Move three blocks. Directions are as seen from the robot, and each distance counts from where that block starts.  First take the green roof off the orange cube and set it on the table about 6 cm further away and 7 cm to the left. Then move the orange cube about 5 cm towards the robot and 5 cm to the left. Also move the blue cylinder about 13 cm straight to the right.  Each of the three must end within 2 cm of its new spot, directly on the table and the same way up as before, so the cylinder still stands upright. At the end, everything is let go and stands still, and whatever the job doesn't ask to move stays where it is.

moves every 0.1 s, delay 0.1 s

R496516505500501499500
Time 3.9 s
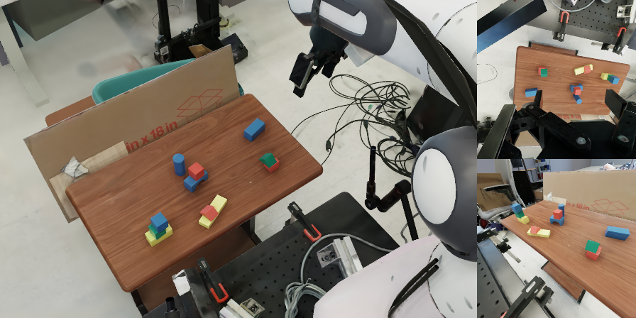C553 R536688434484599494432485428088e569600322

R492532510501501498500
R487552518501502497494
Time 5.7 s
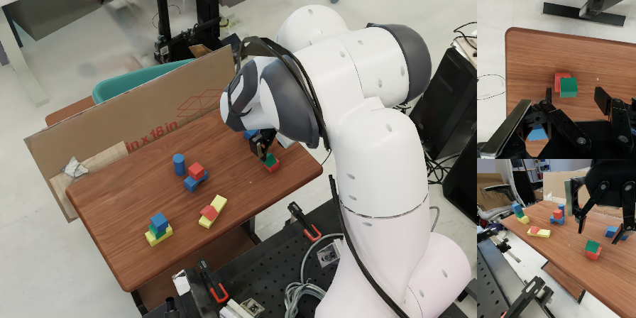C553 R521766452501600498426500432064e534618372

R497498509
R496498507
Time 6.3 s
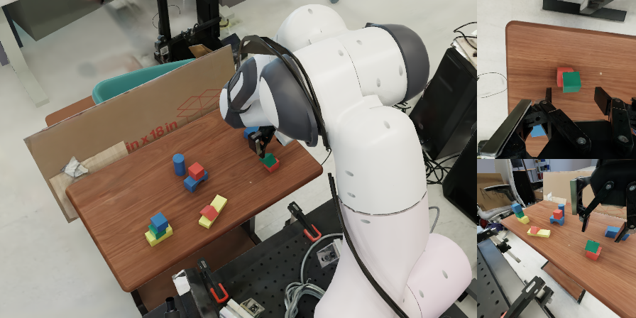C553 R521765455500600499425499433064e534619373

hold
hold
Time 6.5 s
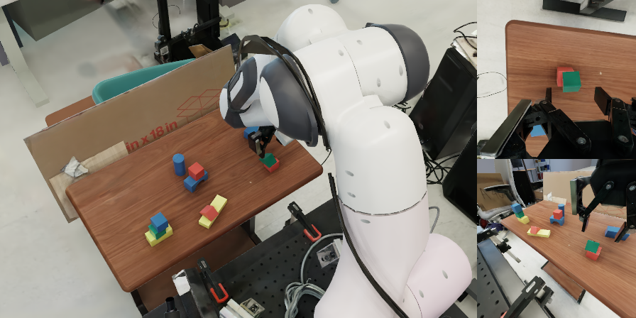C553 R520765455500600500426499433064e534619373

R498510499500497500500
R496518499500494500500
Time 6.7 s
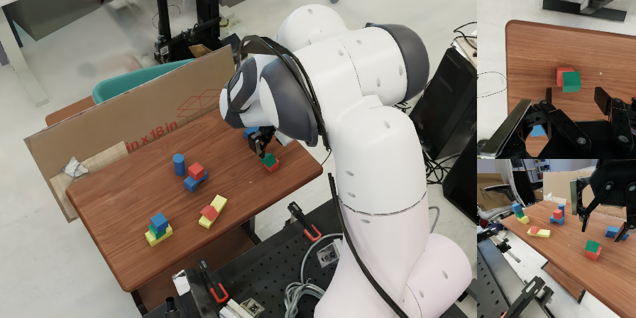C553 R520766455500600500426499433064e534619373

R496525499500495499500
R498527500500497499500
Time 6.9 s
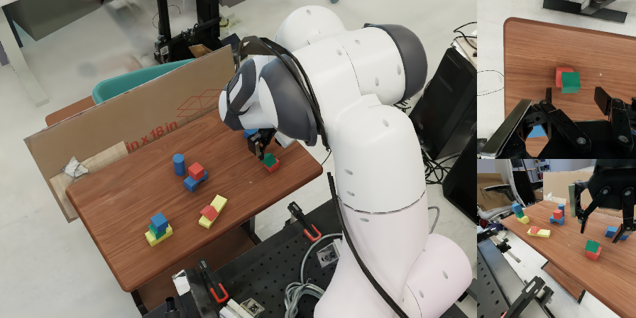C553 R520768454499600500428499431064e534620374

R499523501
R500514503
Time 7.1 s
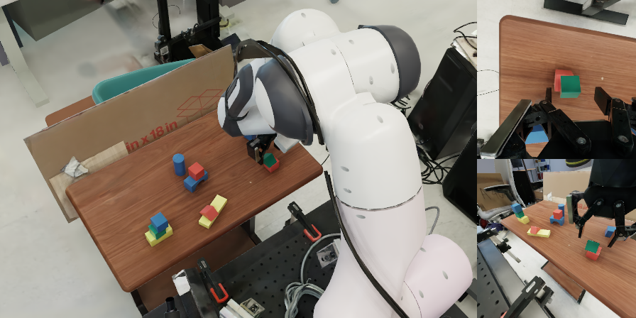C553 R519772454500600500429500430064e533622376

R500506504
R500501504
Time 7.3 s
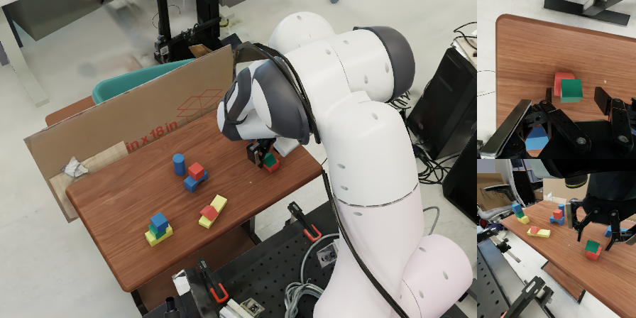C553 R520774453500600500429500429064e532623377

R499498503
R499498502
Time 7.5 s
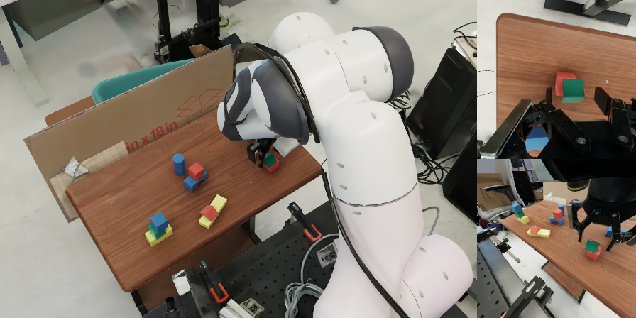C553 R520775454500600500429500429064e532624378

hold
R499500499500500500460
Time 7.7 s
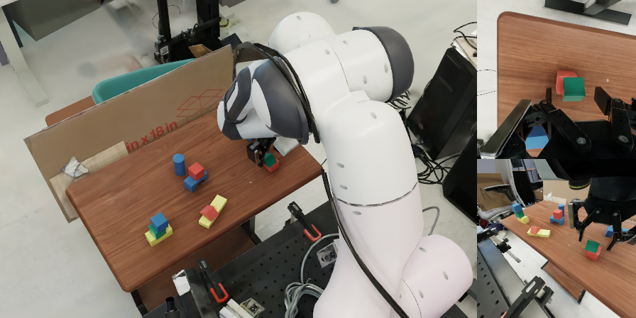C553 R519775455500600500429500429064e532624378

R500500499500500500460
R500500499500500500460
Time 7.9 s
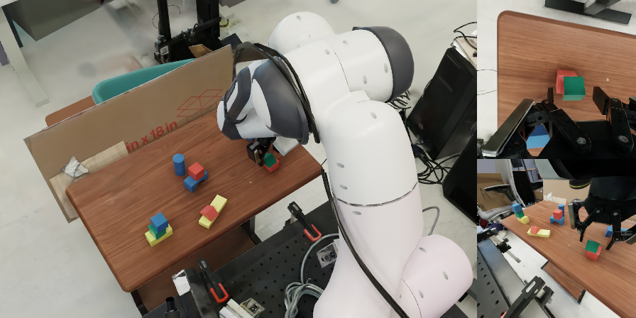C553 R519774455500600500429500429055e532624378

R500500499500500500460
R501500499500500500461
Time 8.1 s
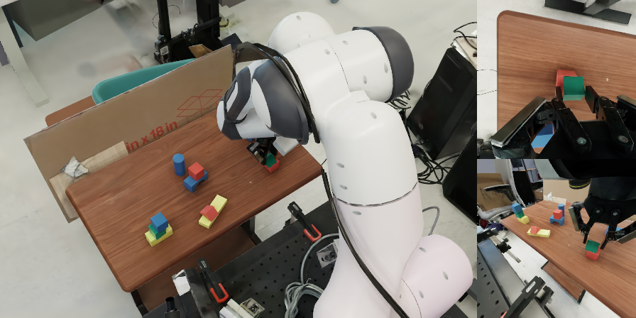C553 R519774455500600500429500429034e532624378

R501500499500500500471
R501500499500500500471
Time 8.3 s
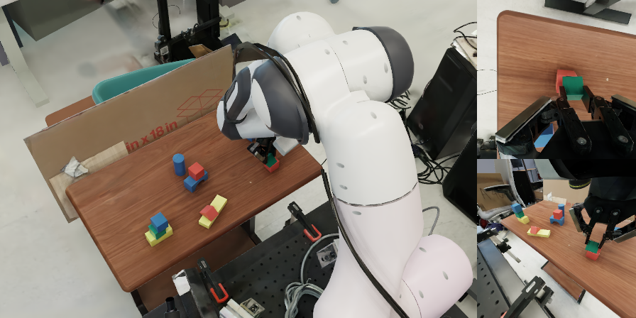C553 R519774455500600500429500429029e532624378

R501500499500500500471
R501489499
R501478499
R501478499
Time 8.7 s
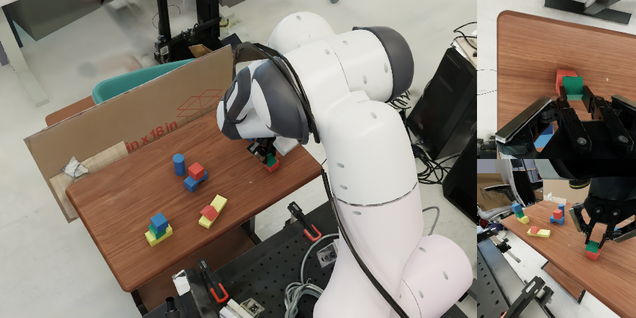C553 R519774455500600500429500429029e532624378

R501480497
R502485494
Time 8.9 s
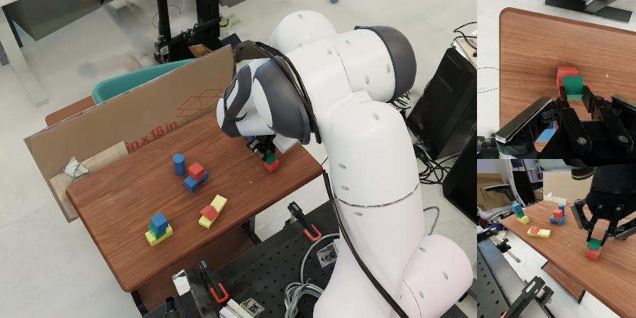C553 R519772456499600501429500429029e532623377

R504490492
R504492492
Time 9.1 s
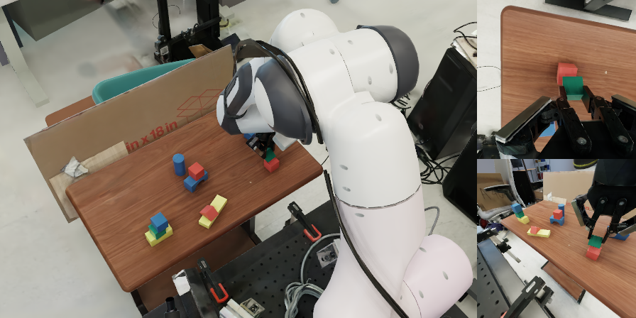C553 R518771456499600502429500430029e533622376

R504493491
R504493493
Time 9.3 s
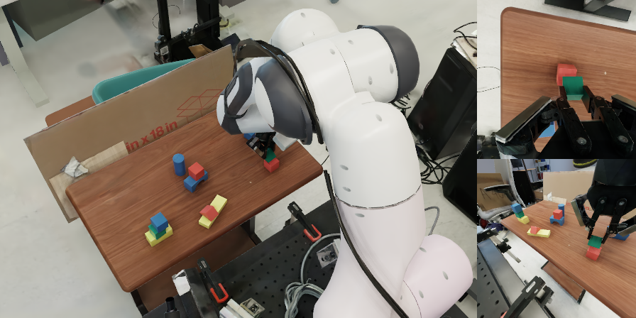C553 R519771456499600501429500430029e533622376

R502494495
R501496497
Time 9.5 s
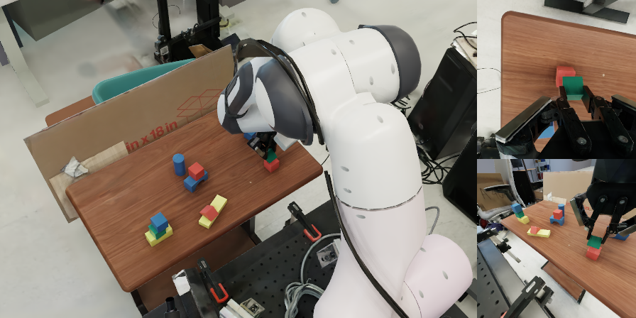C553 R519770455499600500429500429029e533621375

R501498499
hold
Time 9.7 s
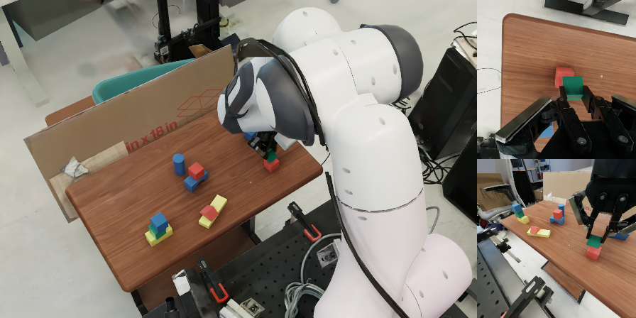C553 R519769454500600500430500429029e533620375

hold
R500502501
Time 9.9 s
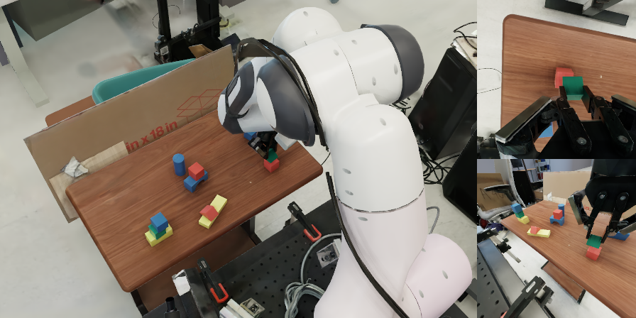C553 R520768454500600500430500429029e533620374

R499502501
R499502501
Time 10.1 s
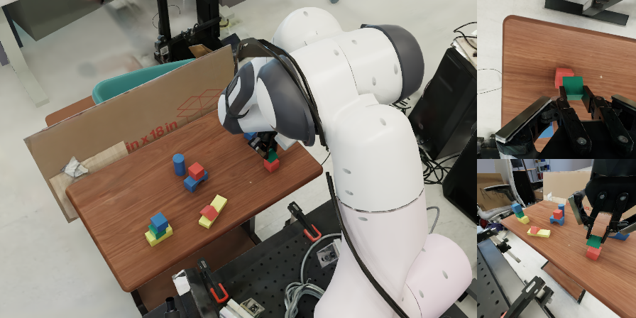C553 R520769454500600500429500429029e533620374

R499502501
R499502501
